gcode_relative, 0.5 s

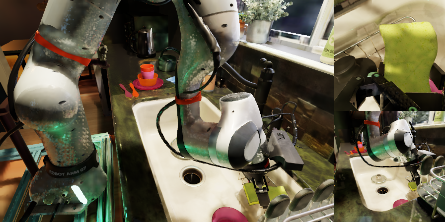R 527 -156 -61, 35 -21 -91, -44 -90 4, 68. Camera 163 -428 454, 19 83 -52, 97 -23 0

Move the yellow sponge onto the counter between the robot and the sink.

G91 G1 X-42.9 Y41.6 Z49.6 A1.5 B4.9 C-12.9 S28.5
